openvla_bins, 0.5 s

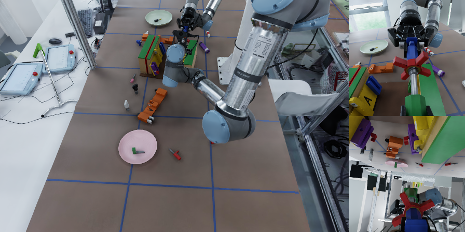R 64 -505 1289, -19 89 -41, 98 19 -4, 26. L 38 -383 1233, 11 -35 93, 98 19 -4, 31. Camera 1026, 0 -58 -82

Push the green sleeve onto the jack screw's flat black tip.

125 140 122 128 128 128 0 128 128 128 128 128 128 1
